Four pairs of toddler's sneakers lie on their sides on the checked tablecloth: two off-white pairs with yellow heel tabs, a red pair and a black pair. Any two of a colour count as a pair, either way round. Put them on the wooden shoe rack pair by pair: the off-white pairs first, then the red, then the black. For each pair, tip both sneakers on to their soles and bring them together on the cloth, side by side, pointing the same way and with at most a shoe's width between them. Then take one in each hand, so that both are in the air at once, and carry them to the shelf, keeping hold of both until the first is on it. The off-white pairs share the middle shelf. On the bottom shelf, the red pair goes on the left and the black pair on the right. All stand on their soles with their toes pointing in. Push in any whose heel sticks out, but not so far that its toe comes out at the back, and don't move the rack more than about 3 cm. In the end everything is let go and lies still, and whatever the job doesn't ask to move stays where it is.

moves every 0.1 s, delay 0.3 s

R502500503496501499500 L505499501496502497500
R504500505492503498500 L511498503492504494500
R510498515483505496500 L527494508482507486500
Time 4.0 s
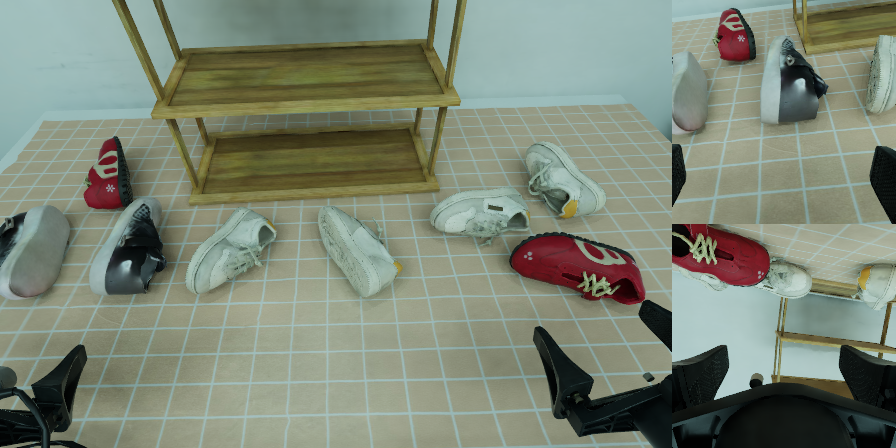C548 R561588298483523596403513479100 L420596293496536593599512500100

R516496523477508494500 L541490513475509480500
R523497537473509493500 L555489519468507476500
R518498529481506494500 L544492515476503482500
R521500534480505494500 L550494517472500482500
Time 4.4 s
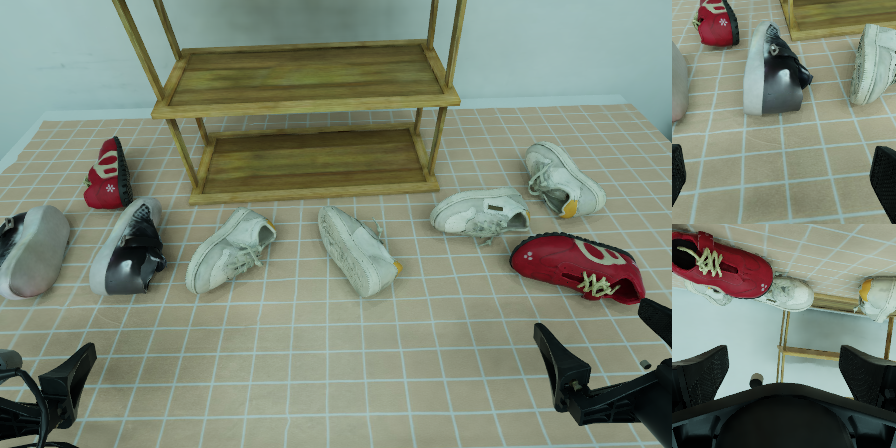C548 R563589302488539591402512482100 L426595295506551586600501492100

R526504546478503496500 L558498523468496485500
R533506561474503496500 L572499529462494485500
R536509572476499498500 L579503532463488488500
R537512575478497499500 L579508532464485493500
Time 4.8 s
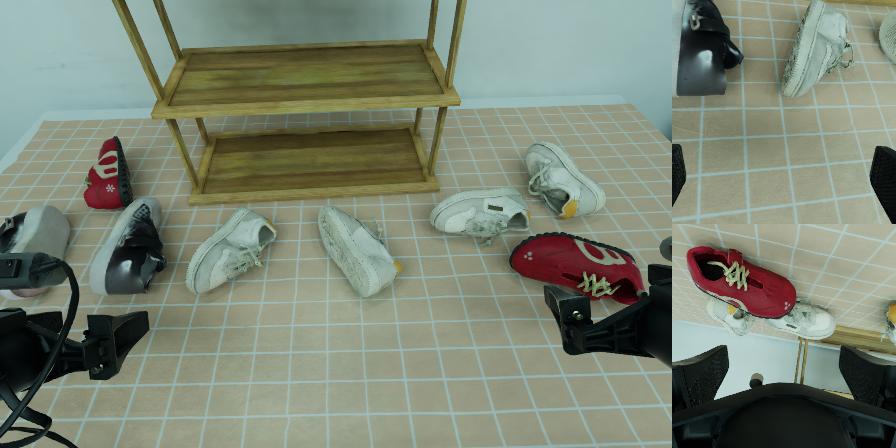C548 R570589313499562579402516486100 L442593302522572566597478492100

R536516576482493501500 L578512532469483498500
R535519575484492503500 L576514533473483501500
R534520573488490505500 L576515533479484502500
R534522571490490506500 L574516533483484503500
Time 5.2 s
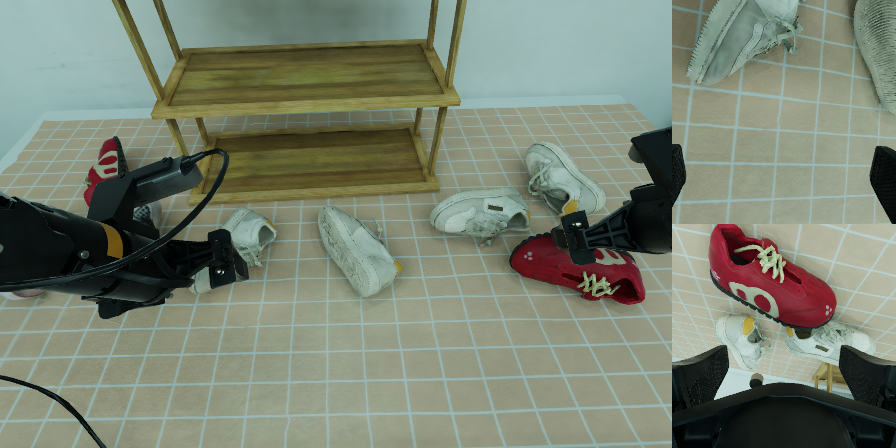C548 R582593338499580559403514480100 L468594316523590536594470517100

R530521560493490507500 L571516531488486503500
R526519551496491507500 L567516529491487502500
R518513533498493505500 L551513521494490501500
R511509521499495504500 L536511514496492501500
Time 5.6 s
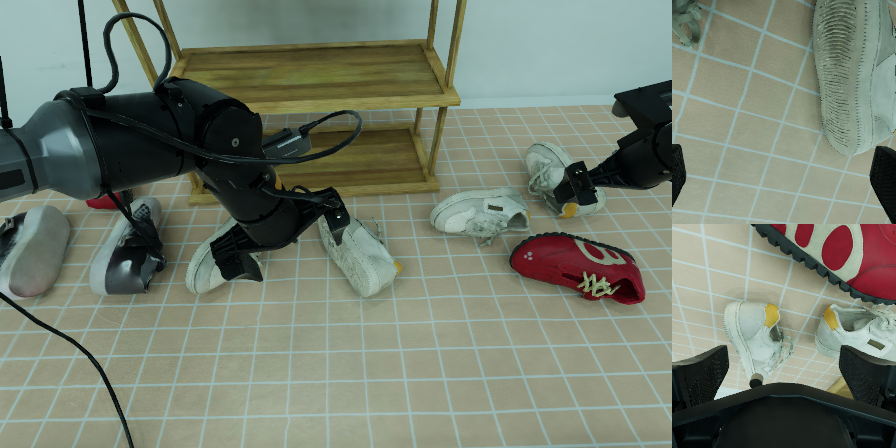C548 R592600363489587549405506469100 L493600329517596521589476539100

R505504510499497502500 L518506505498495501500
R502502504 L508502501
R500500501 L502501498
L501500498
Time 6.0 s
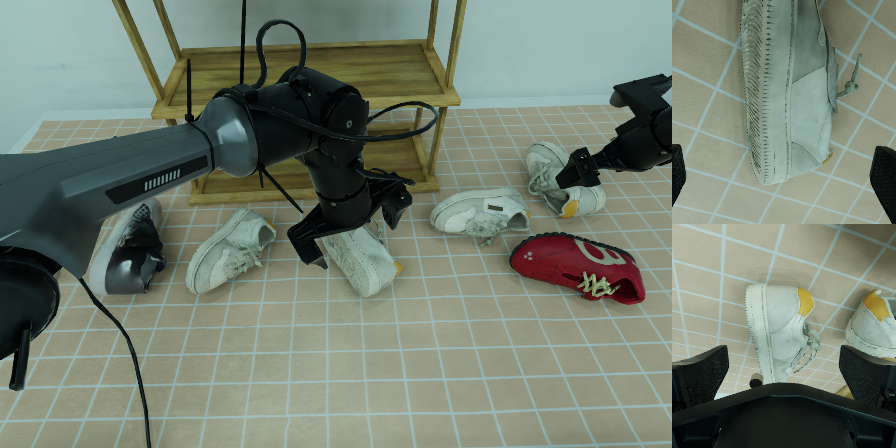C548 R597604372483587547407501464100 L507604336515597518585478548100

L501501497
L501501497
L501500497
L501501497
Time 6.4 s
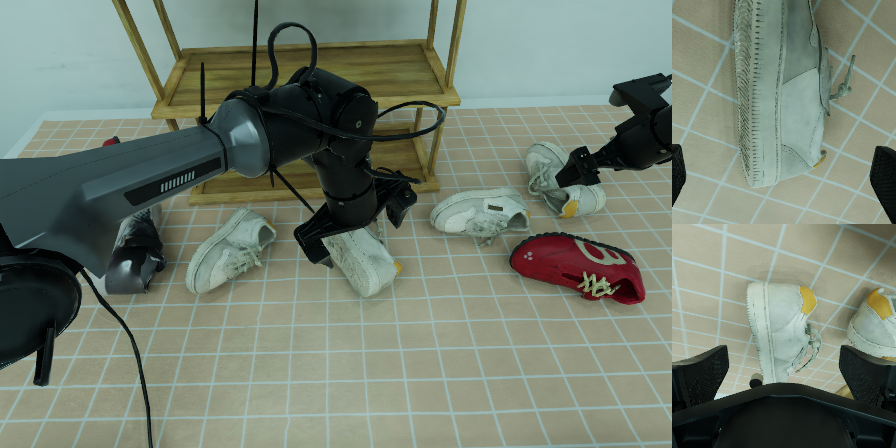C548 R597604372483587546407501464100 L507604337515597518584478549100

L501500497
L501500497
L501501497
L501501497
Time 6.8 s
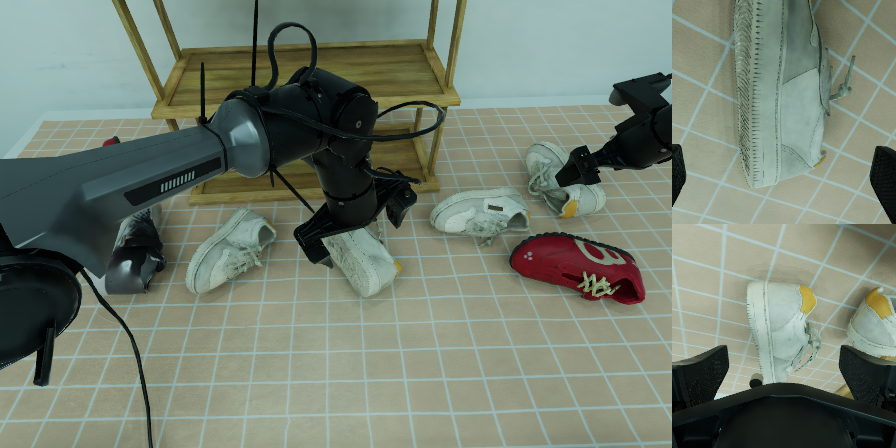C548 R597604372482587546407501463100 L507604337515597518584478549100

L501501497
R500507502 L503504500499504501500
R499513504 L504508502499507501500
R498525508 L506520505499508501500
R497534511 L508531507500507501500
R496535511 L510534508500504500500
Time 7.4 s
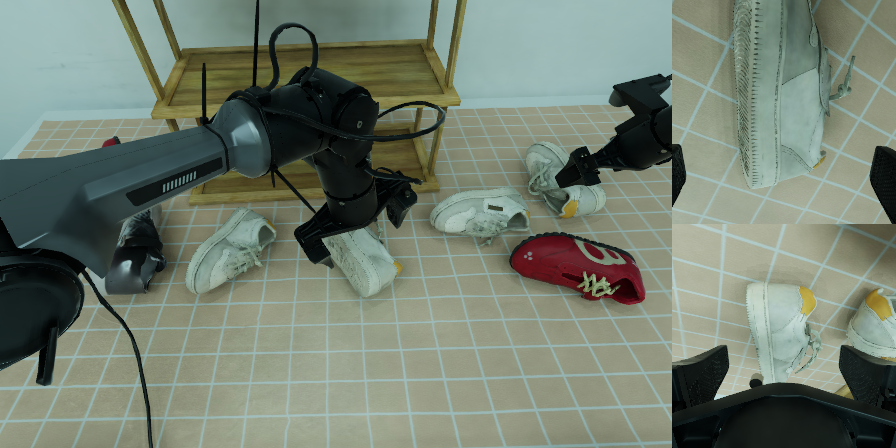C548 R597605372481587545407499463100 L508605337514597518586479547100

R494532509 L509533507
R495521506501500500476 L506525504
R496511504501500500476 L504516502
R497505502501500500460 L503508501500501499460
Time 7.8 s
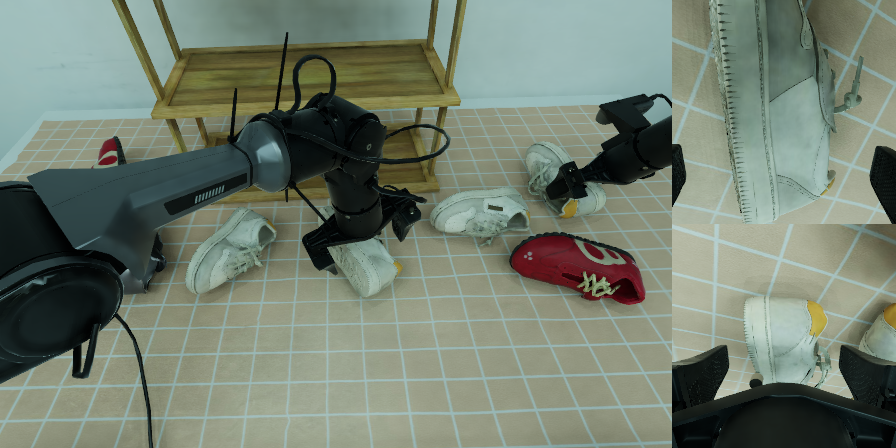C548 R597615375481587545407499464100 L510614339514598517589480542100

R498502501501500499460 L502504500500501499460
R498501500500500499460 L501502500500500499460
R498500500500500499460 L501502499499500499460
R497489500500501499460 L501494500499500499460
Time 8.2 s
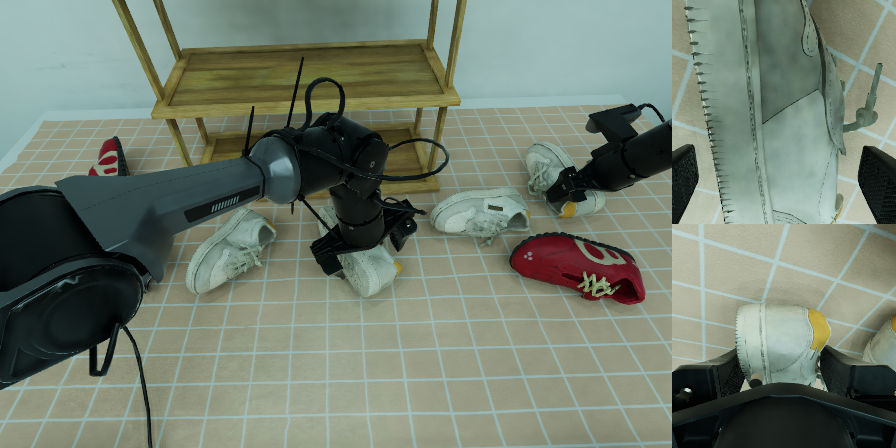C548 R596617376481587546407499463063 L510618340514598517589480541067

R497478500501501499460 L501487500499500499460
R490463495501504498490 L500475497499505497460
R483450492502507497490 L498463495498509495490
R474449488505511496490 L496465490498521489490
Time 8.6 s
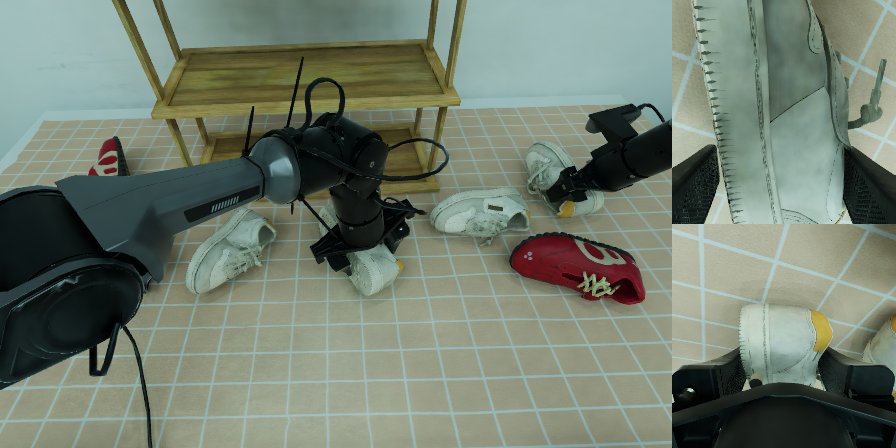C548 R596617376481587545407498464062 L510617340513598517589481541064

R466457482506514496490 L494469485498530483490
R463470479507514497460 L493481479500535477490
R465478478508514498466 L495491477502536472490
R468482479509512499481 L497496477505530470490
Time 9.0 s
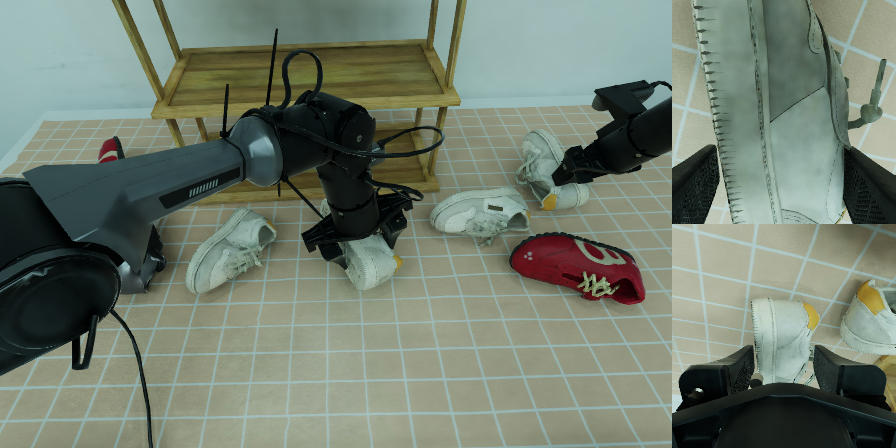C548 R589603372487586549404501473034 L508610336523597509593476526064

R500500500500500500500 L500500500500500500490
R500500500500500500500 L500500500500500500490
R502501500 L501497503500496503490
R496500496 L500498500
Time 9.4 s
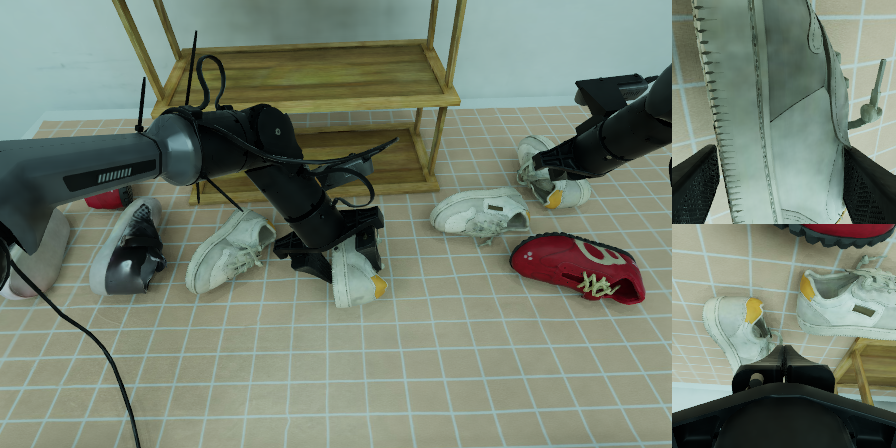C548 R579598365494584553401502485000 L505611328547588495588453496064

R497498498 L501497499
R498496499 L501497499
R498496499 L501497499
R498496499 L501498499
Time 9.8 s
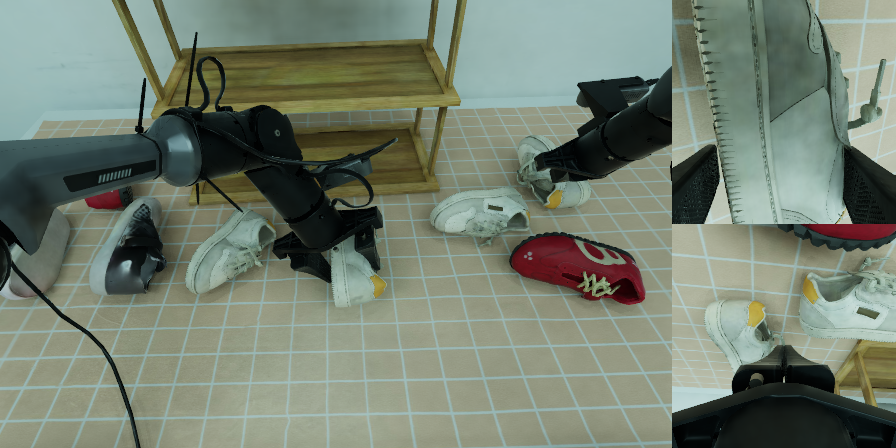C548 R581600366493585552401501484000 L505611330544590497590456500063

R498496499 L500499500500500500490
R498496499 L500500500
R498497500
R500498501
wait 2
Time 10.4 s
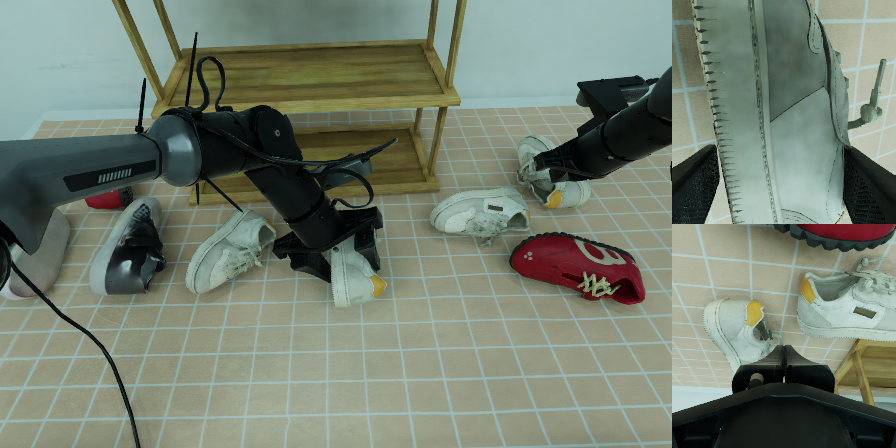C548 R580599365493585552401501484000 L505611330544590497590456500063

hold
hold
R500500500
hold
hold
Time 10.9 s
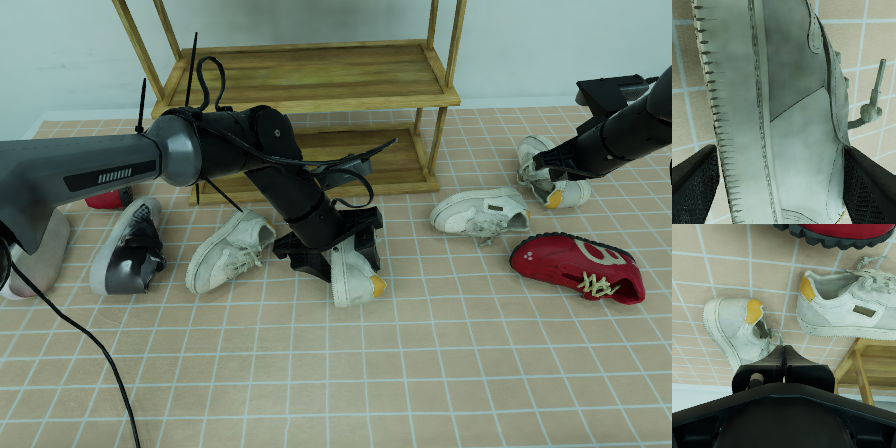C548 R580599365493585553401502484000 L505611330544590497590456500063

hold
hold
hold
hold
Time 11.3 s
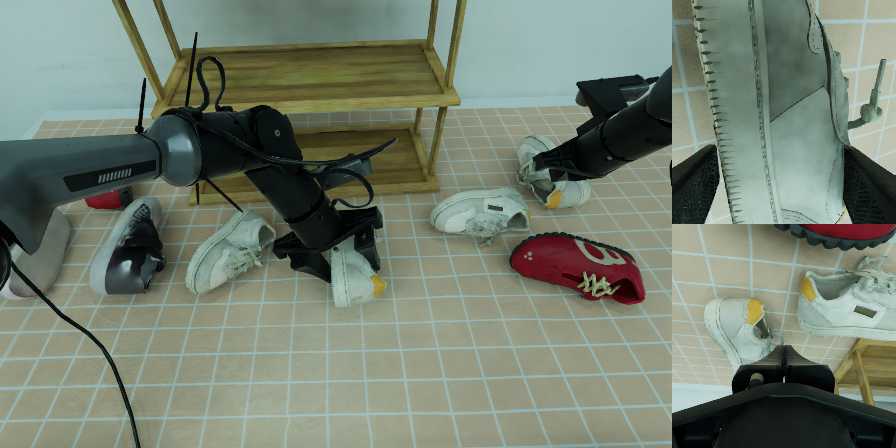C548 R580599365494585553401502484000 L505611330544590497590456500063

R502501502499499501514 L501498498500503496490
R504502504499499501508 L501498496500506492490
R509503509498497501524 L502494493503510483490
R514506512496496501519 L503489492506512475490
R518510514495495501534 L505492496509510475490
R519511515495494501524 L505497500510508478490
R519511515496494502534 L504506504508504486490
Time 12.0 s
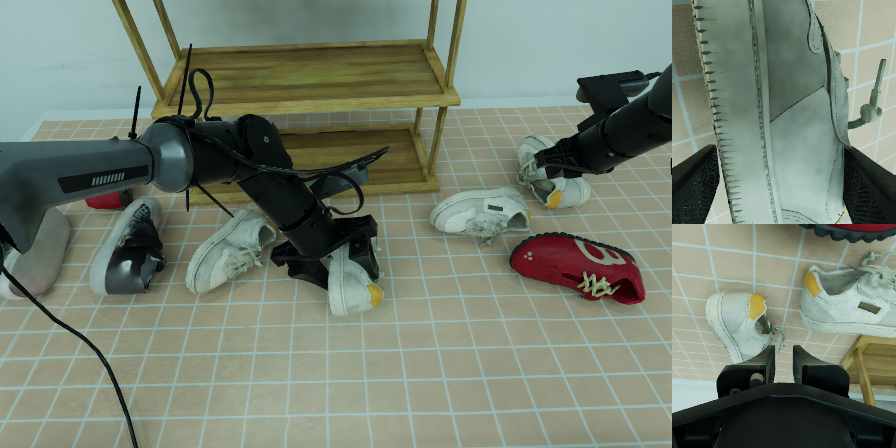C548 R582598368493584553402503482026 L504612326554584491583445492063

R519511515496493502523 L503513504506501492490
R518512515497493502534 L502513505503500496490
R517514515497492502524 L501512503
R512523514498494503518 L495508504501499499514
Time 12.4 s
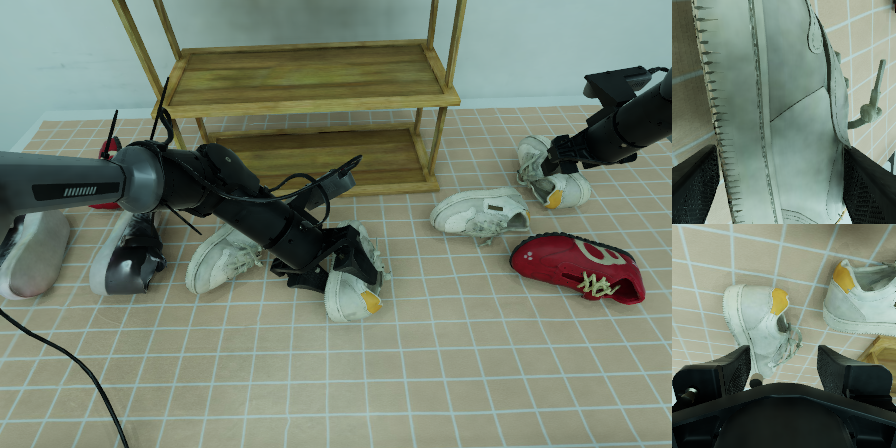C548 R588601373490586550403503476071 L505613326568573494571432482063

R507531514498495503507 L489508505500499500507
R502537512498497503500 L480509506500498500511
R500539512 L475509507
R500530511 L470505506499500500508
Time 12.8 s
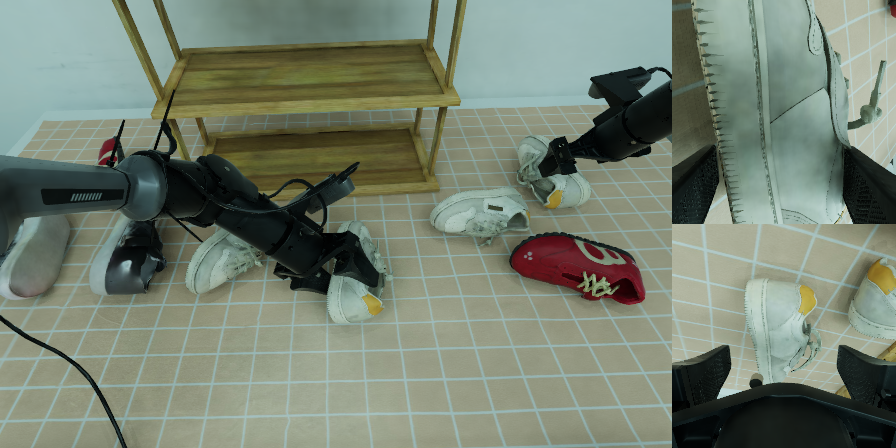C548 R592606378486587548405502469099 L505615326569572495570431480072

R499521509 L469499506499500500506
R498512506501500501460 L469488503499501500510
R498507504501500501460 L470480501500502500508
R498505502500500501460 L478477498502501500516
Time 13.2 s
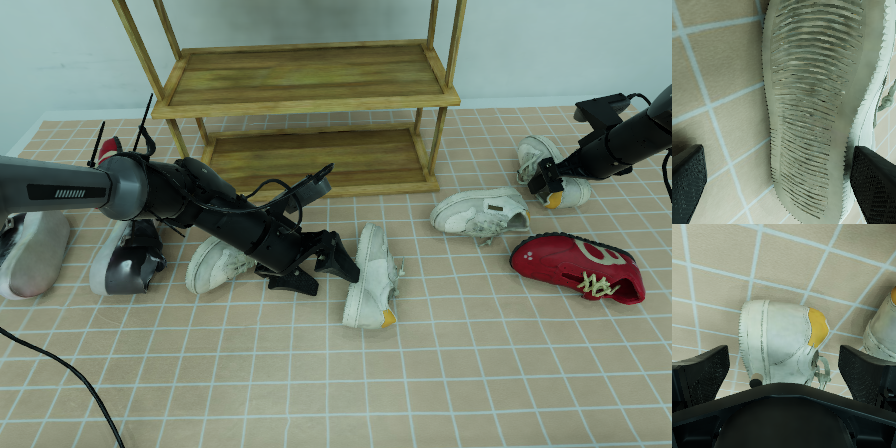C548 R593616381485587546405501468099 L496617330569572497571431482080

R498505501499500502460 L485478496503498501513
R498502500499500502460 L494485494508494503506
R498499501499500502460 L499492492512490504500
R496485500499500502460 L503497493516488506500
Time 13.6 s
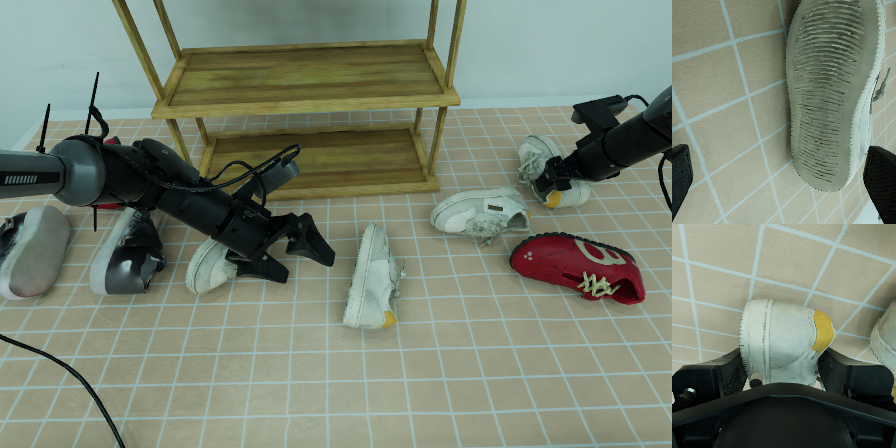C548 R593616382485587548405502468062 L488610331569572500571432481098

R495472498 L505498496518487506500
R485458489501506500490 L505497497519488506500
R476445482503511499490 L505497498519488506500
R460445470507516499490 L504497497519489507500
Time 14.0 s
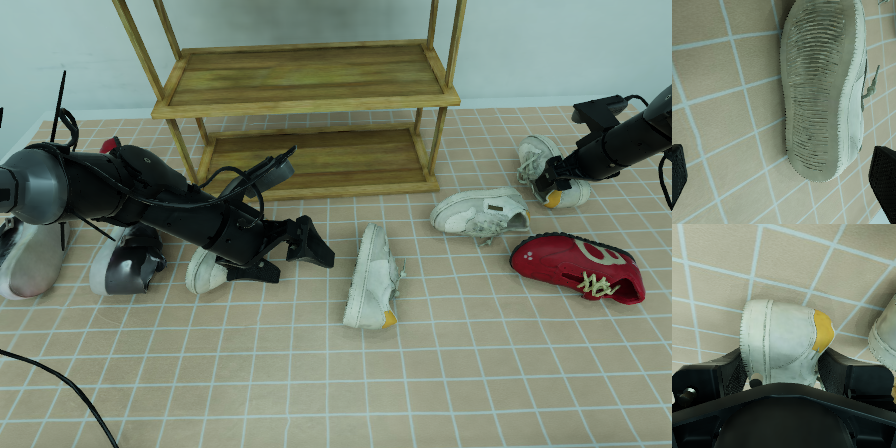C548 R592615381484588546405500468062 L489608328564575517577440479098

R450453462510519499490 L504497497519489507500
R443466456515519503490 L503497497520489509500
R440473455518517506490 L502497498522489510500
R437483456520512512490 L500497499515492507500
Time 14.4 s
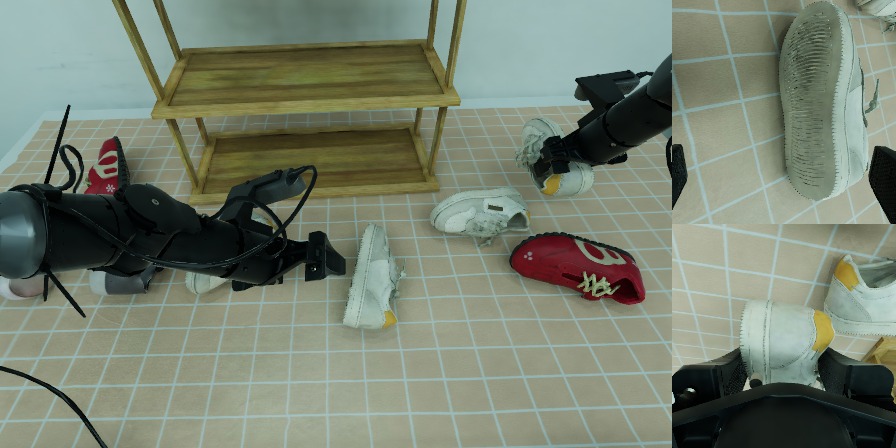C548 R581600371493586551402502483062 L491607326555574539584451476098

R435488458520507516490 L499496500508494503500
R432497460519502523490 L498497500502496500500
R429503462517498529490 L498499500
R433508467510497529490
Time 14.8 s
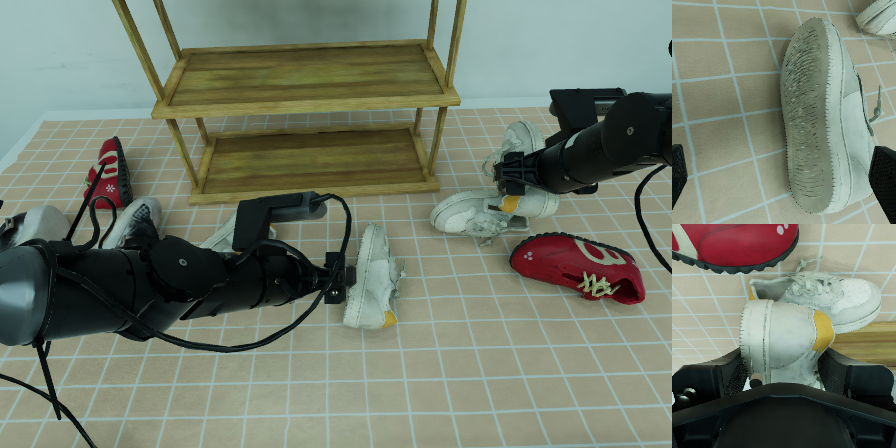C548 R560596353495576564400495498061 L493606325545570556589462476098

R451505479504497524490
R449508478498496525490
R442514475492494529490
R432523469487493534490
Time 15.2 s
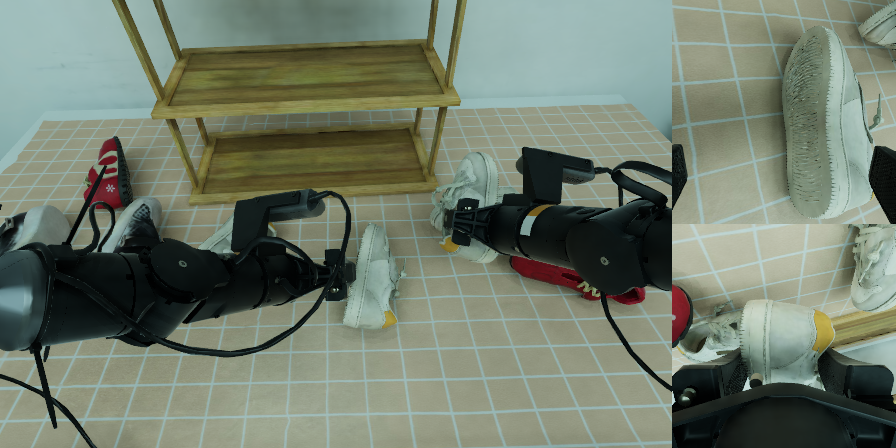C548 R540601339475566571405468496061 L493606325544569557590462477098

R444523474486494529490
R458518480487496522490
R476510490492498512490
R487508495496498505490
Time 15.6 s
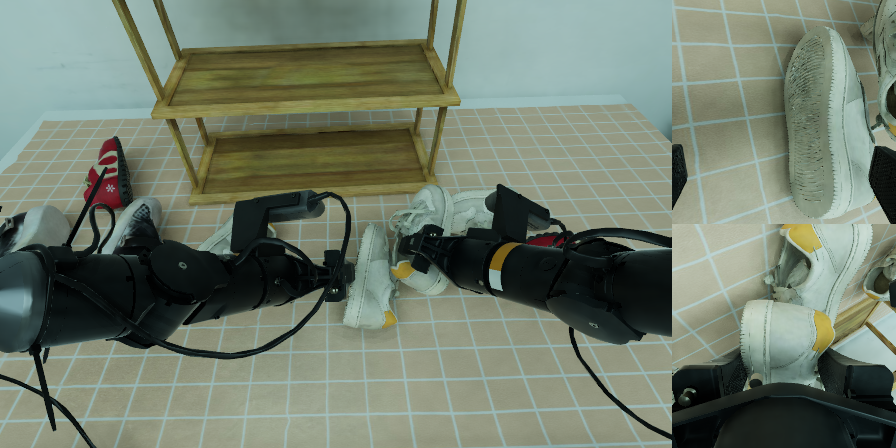C548 R523606329451562562421439498061 L492606325543569557590462477098

R495506498
R497504500
R498504500
R498504500
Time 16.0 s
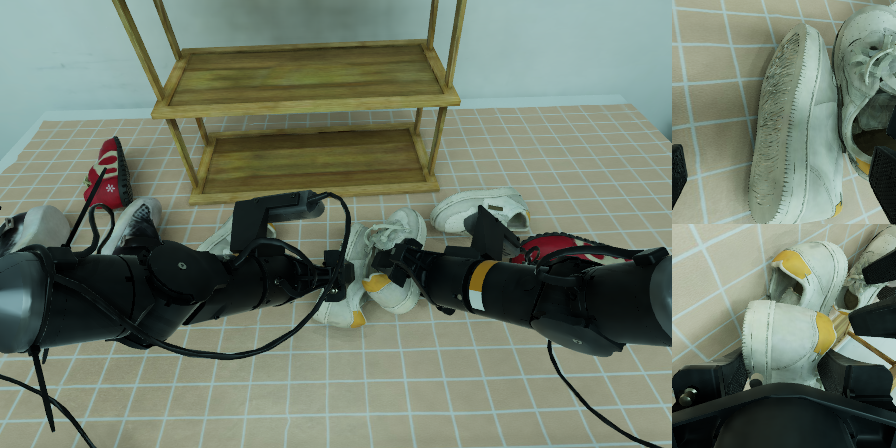C548 R517608327444560557428431501061 L492606325543569558590462477098

R498504500
R498504500
R498504500
R499504500
R499504500
R500502500
hold
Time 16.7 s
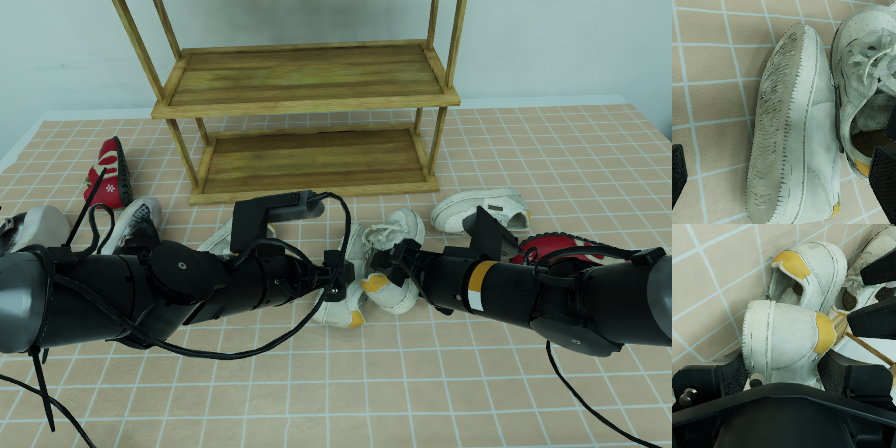C548 R517608327444560557428431501061 L492606325543569558590462477098

hold
R498505499499499500490
R496509498498499501490
R496517498498499502490
R497525498497500501490
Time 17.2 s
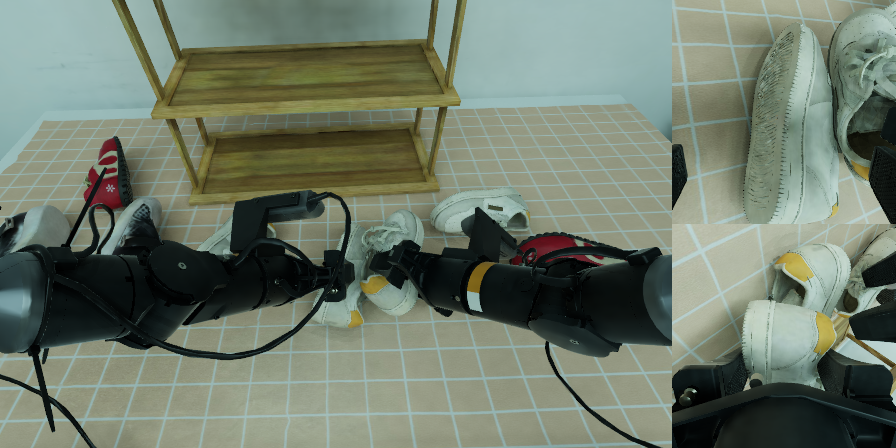C548 R517608327443560557428431501061 L492606325543569558590462477098

R499523498
R501516500
R507513500499501499514
R512512499498501499508
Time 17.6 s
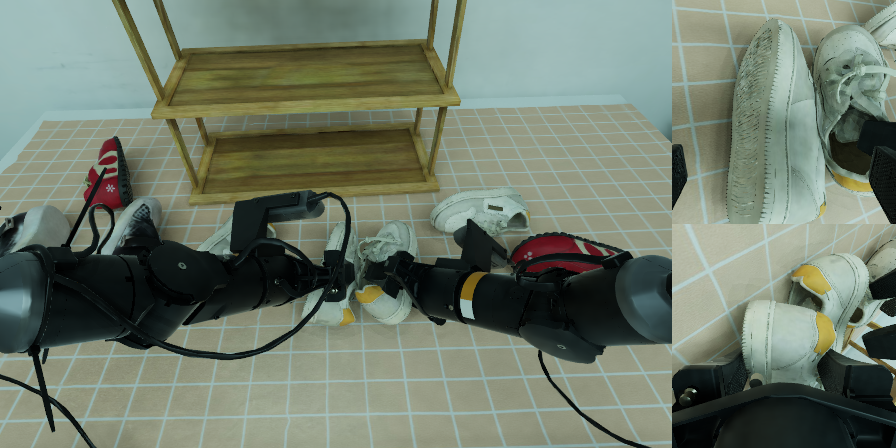C548 R515614326441559554430429501061 L492606325543569558590462477098

R521512497497501498512 L501499500502500501495
R528508496498501498500 L502499499504499502495
R533503494498501498505 L503498497508496505500
R535496493 L504498496511494507500
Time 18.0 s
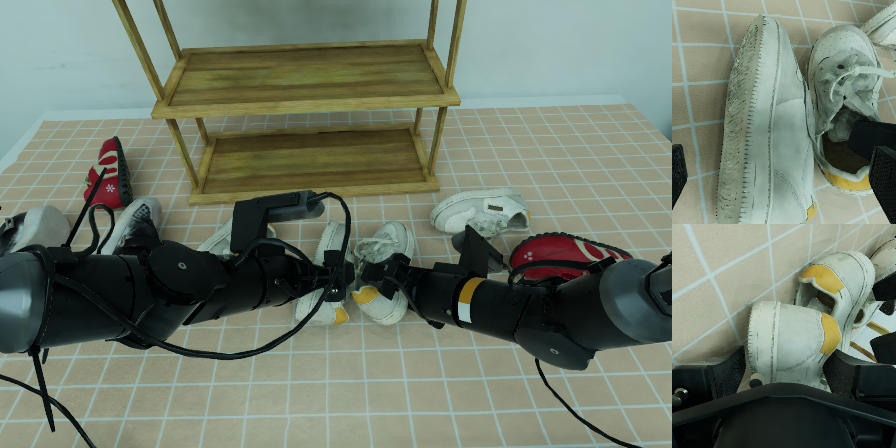C548 R516615327440558555431428500070 L492606325543569558590463477097

R534485490499501498523 L504498496514492509500
R532476489500502499522 L503500496515491511500
R526480486503506498513 L503501496516490513500
R522488483506509497500 L503500496516489513500
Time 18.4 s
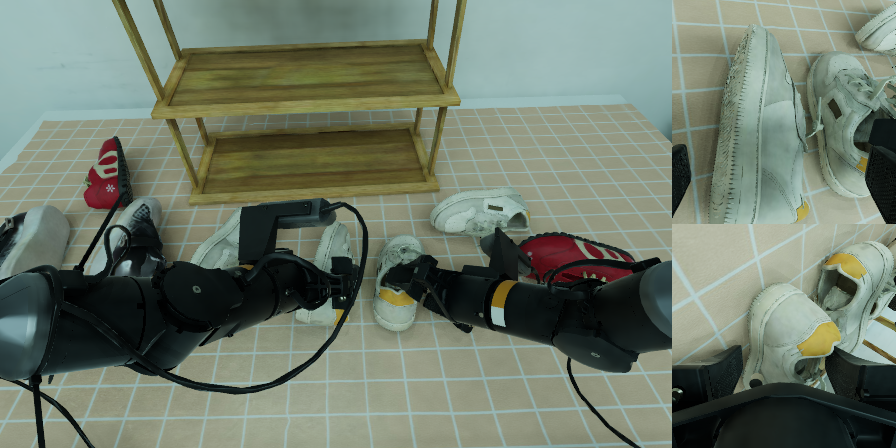C548 R526614325440559555431428501085 L494604323537564567593470478094

R519497484508512495500 L504497497517488513500
R518502486509515493500 L505495497517488512500
R517504488510515491500 L504495498514491510495
R518505489509515490500 L503496498510493507495
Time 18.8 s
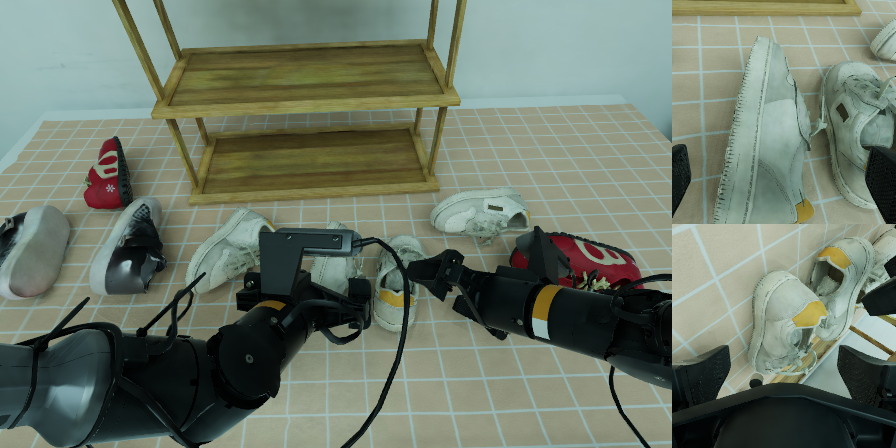C548 R531609320443556561430429500097 L496604321520556580598488484094

R518504490509513488500 L502498500506496504500
R517501490509511486500 L502499501503497502500
R518501490508510483495 L502500502
R519503489507510481495 L503501502
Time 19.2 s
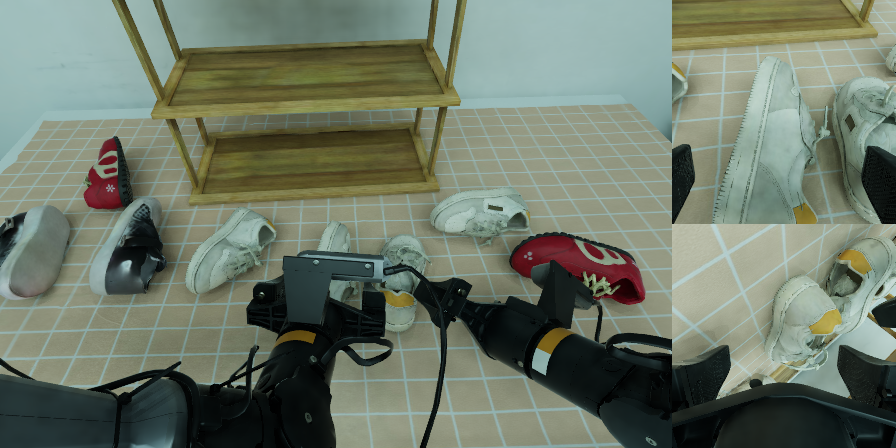C548 R535611315458554572423436502097 L496603319508547588600500491090

R520506487506509477500 L503501502
R521508486505509473500 L503501501
R523511484503510468500 L503501501
R522511484502512465500 L503501501
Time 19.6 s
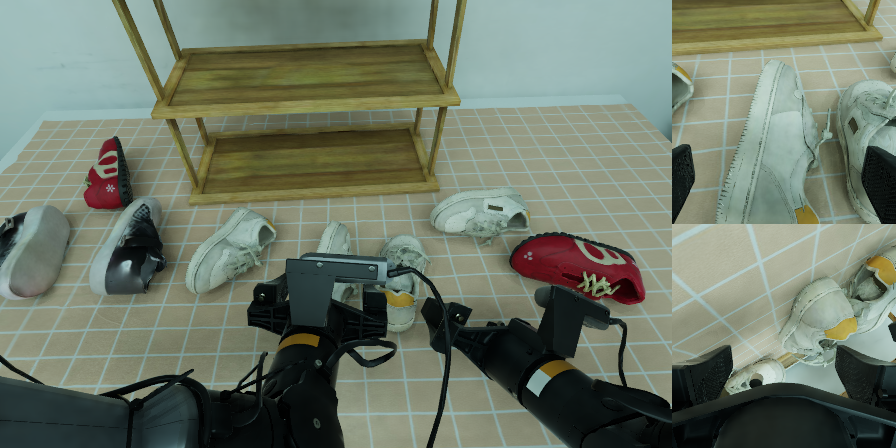C548 R538611311473553580412453502093 L496602320507546588600500492090

R517507486501511470500 L503501502
R514505488501510476500 L503501502
R509503493500507486500 L502500501
R506502497500504493500
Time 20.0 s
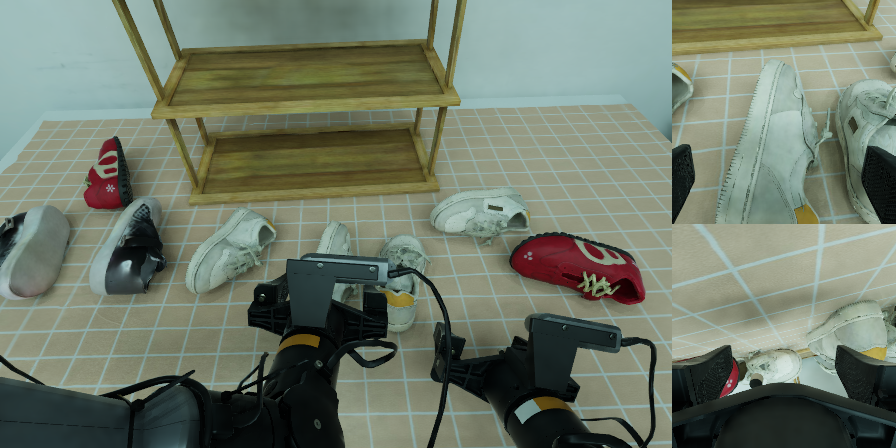C548 R543615306500554584401487508093 L496603320507546588600500492090

R502501499
L502500501
hold
hold
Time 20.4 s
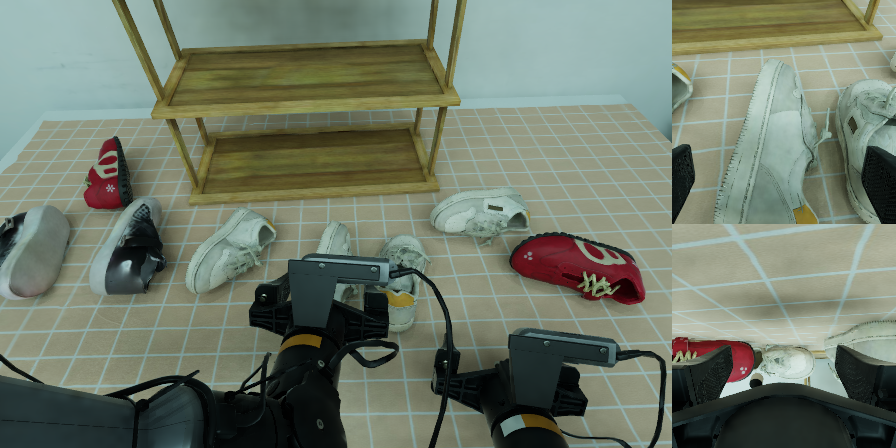C548 R545615305511553584401500513093 L496603320507546588600500492090

hold
L501499504501505497500
L501497507501509495500
L501496509497518489500
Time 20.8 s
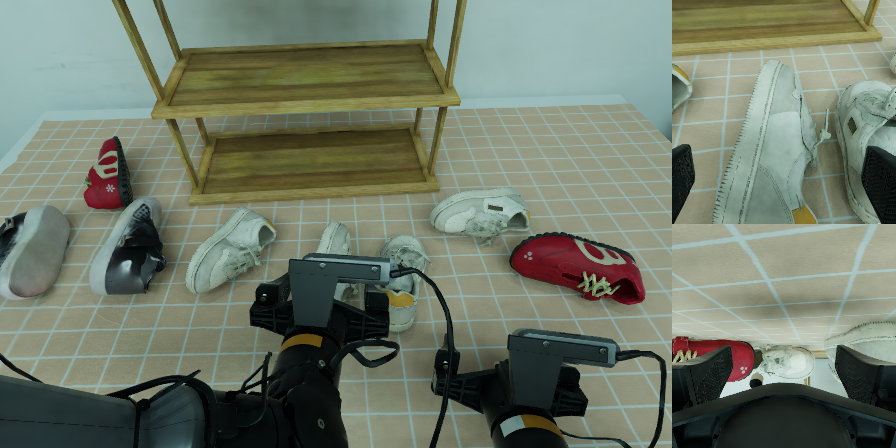C548 R545615304511553584401500513093 L497603320507546588600500492090

L501494510493524484500
L502495505486526482500
L502498500481526484500
L502501494477522491500
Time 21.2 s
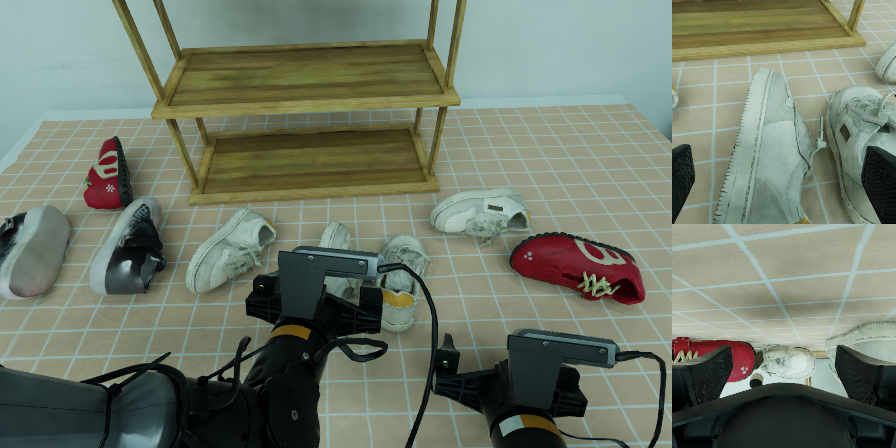C548 R545615304511553584401500513093 L496601323523545586597491479090

L500505491474519498500
L498509491474514508500
L497505494483506510500
L495506495485502517500
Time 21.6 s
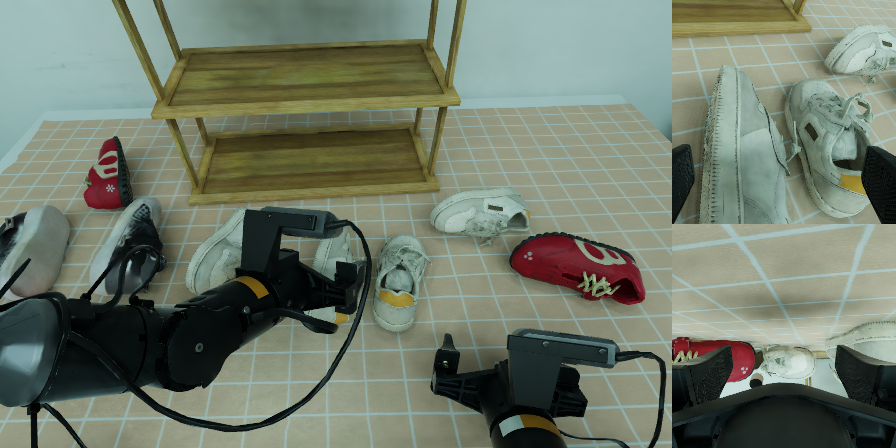C548 R545615304511553584401500513093 L497601324550557566587469461090

L493508500490494524500
L489510506493488532500
L486509510500486529500
L486506510504486523500
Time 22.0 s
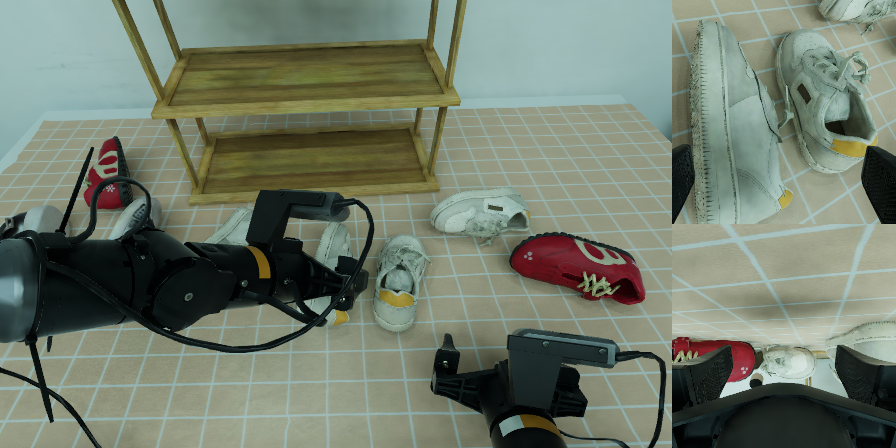C548 R545615304511553584401500513093 L498602322545574549588473461090

L489503506504490514500
L492501504502494507500
L494500503501497504500
L495500502
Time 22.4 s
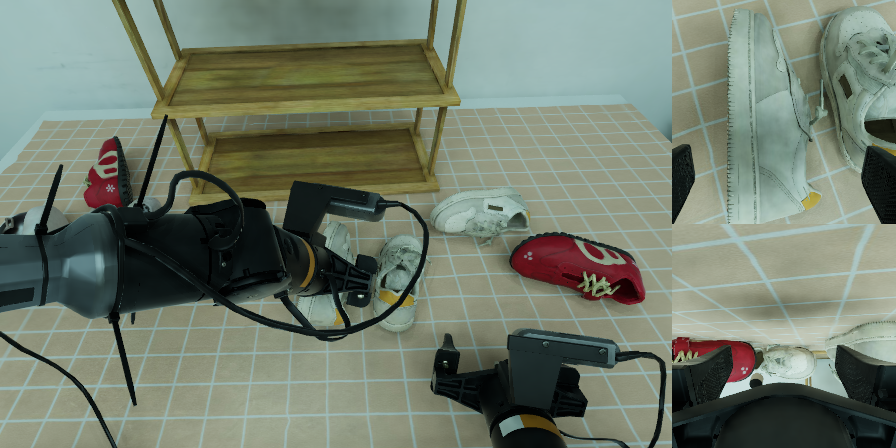C548 R545615304511553584401500513093 L496604324518583554596497472090

L495500502
L494500501
L495500501
L495500501
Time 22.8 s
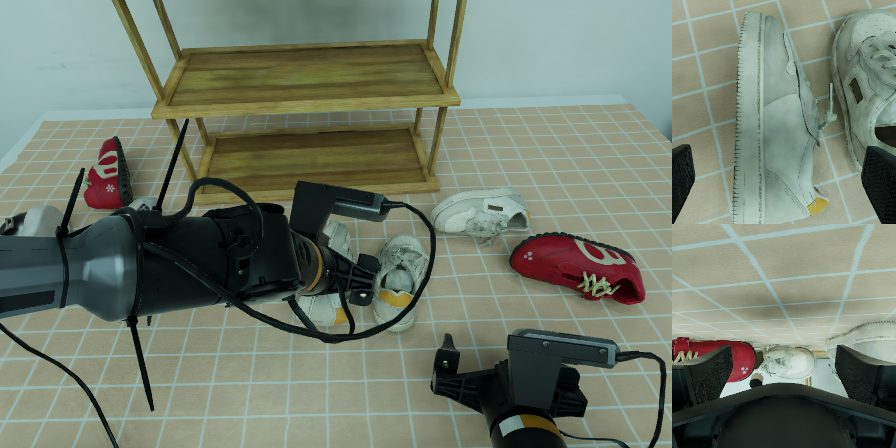C548 R545615304511553584401500513093 L496604325516583554596499474090

L495500501
L494500502
L494500502
L496500501
L496500501
L496500501
L496500501
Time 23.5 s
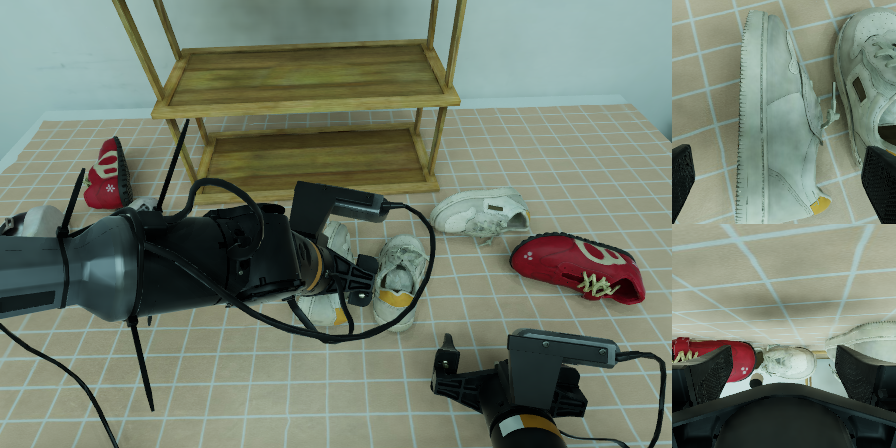C548 R545615304511553584401500513093 L495604325515583554597500474090

L497500501
L497500501
L497500501
L498500501
L498499501
L498499501
L498500501
